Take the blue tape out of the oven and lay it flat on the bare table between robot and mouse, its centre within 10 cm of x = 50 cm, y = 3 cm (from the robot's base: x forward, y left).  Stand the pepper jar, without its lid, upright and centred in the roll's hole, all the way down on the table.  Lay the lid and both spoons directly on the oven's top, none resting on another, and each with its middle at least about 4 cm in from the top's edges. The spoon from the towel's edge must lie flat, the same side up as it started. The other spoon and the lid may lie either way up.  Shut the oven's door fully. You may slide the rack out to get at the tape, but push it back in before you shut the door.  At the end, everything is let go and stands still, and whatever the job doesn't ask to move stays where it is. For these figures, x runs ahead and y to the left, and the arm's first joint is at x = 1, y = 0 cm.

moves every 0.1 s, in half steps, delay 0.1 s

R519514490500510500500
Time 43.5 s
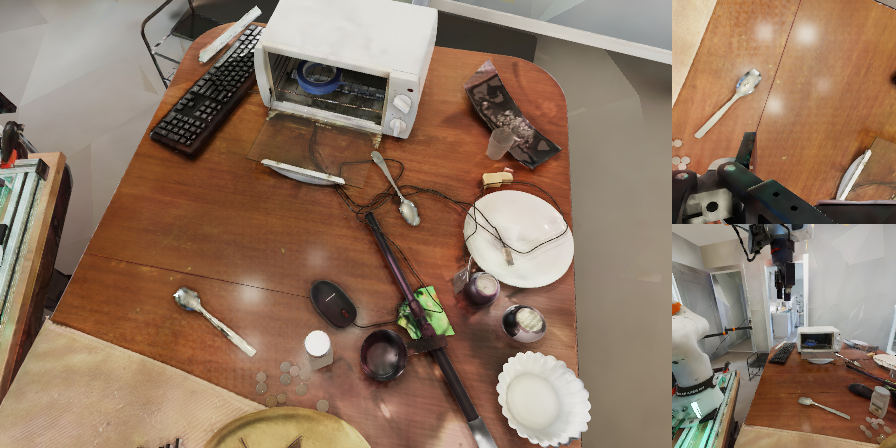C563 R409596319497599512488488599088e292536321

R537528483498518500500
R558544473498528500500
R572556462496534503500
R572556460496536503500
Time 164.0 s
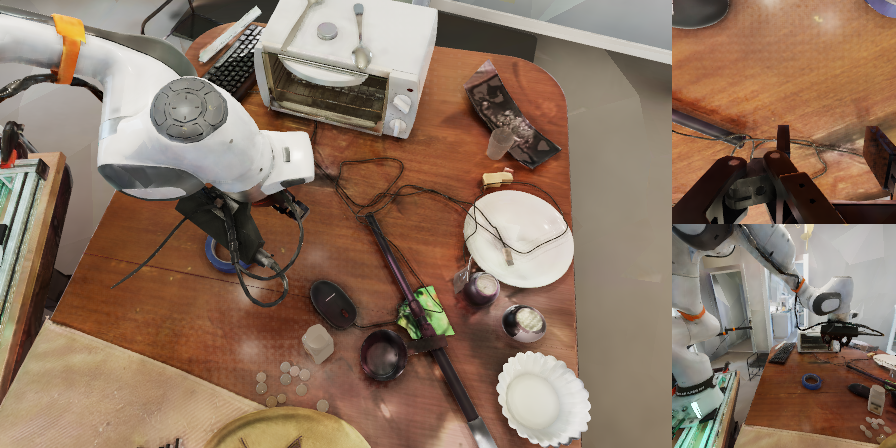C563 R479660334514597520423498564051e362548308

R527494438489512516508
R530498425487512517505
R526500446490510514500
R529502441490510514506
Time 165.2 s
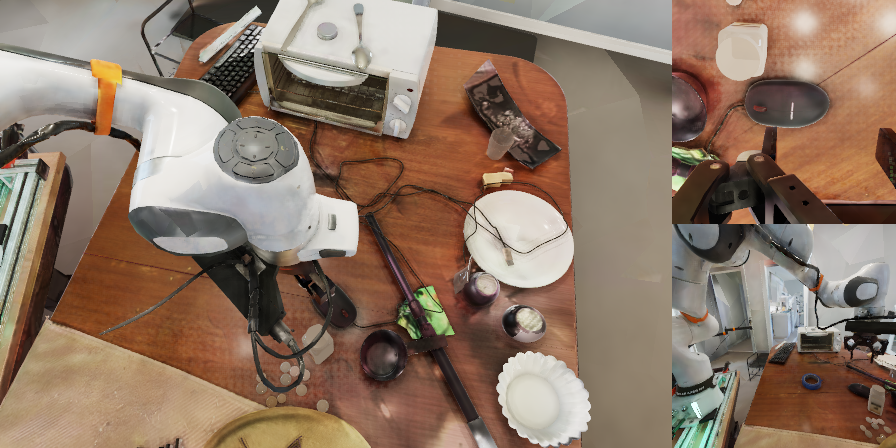C563 R487661301503600500433502574065e371557304

R521522451500502508506
R519522452502502508500e531538492
R518522454501500506500
R516518464503498506500
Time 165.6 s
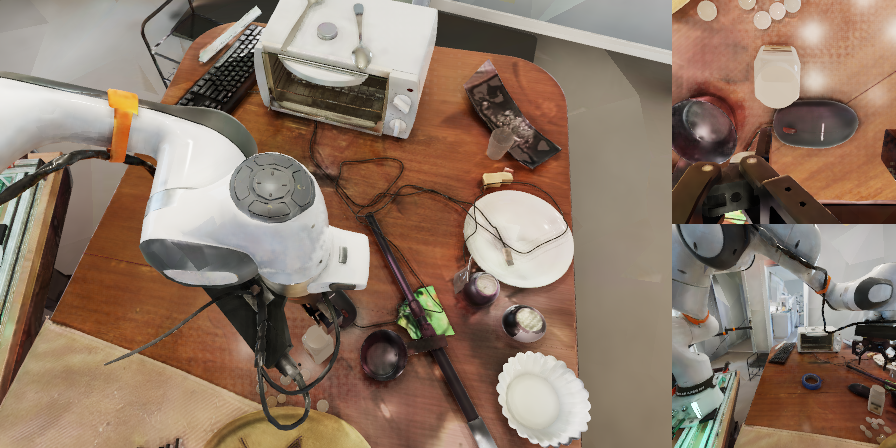C563 R489664292502600498435503576071e374560302

R514514479505498505500
R512512488505498505500
R510510490505498505500
R509508492505496505500
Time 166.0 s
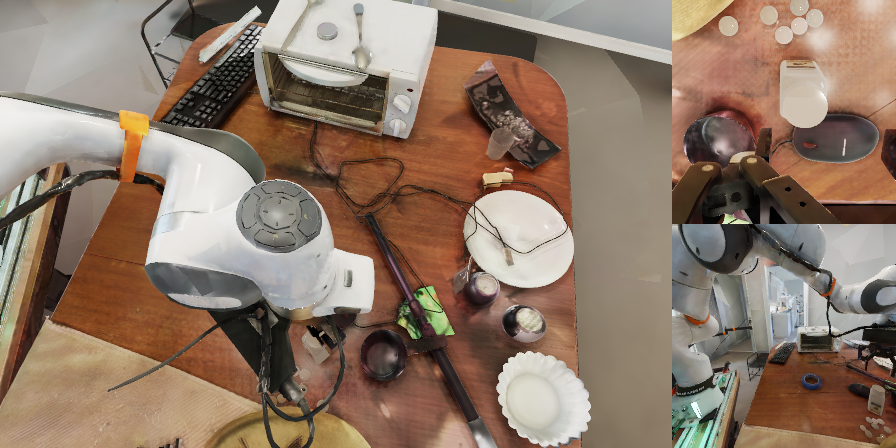C563 R491666287502600498435503576071e375562301

R509508492505496505500
R509508492505498505500
R507508493505498507500
R506508497505498507500
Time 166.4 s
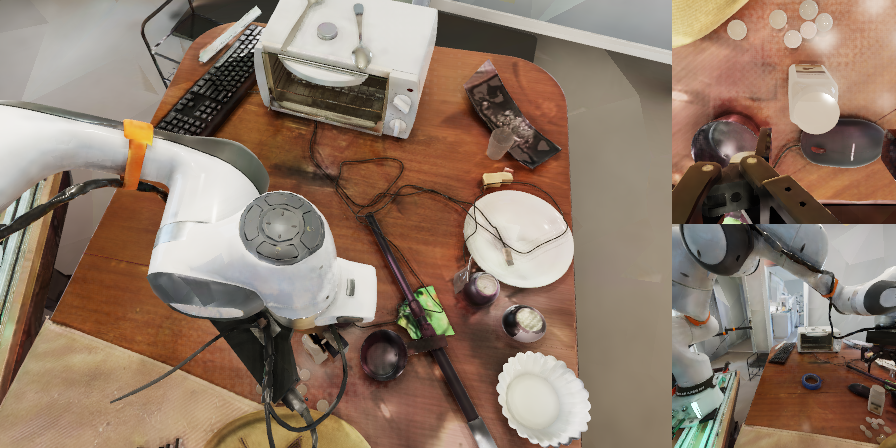C563 R491666285502600497435503576071e376563300

R504506501505498505500
R505504505505498505500
R503502507505496505500
R503502507505496505500
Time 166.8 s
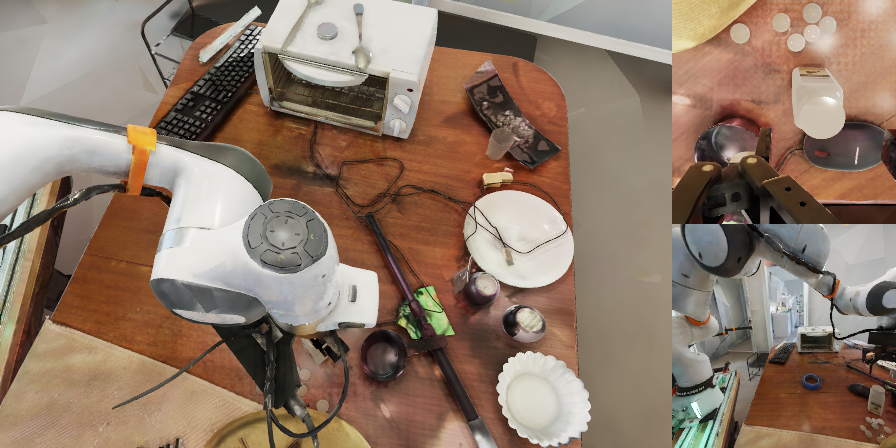C563 R491667284502600498435503576071e377564300

R503502507505498505500
R503502507505498505500
R503502507505498505500
R502502508505498505500
R502502508505498505500
R502502508505498505500
R502504508505498505500
R502502508505498505500
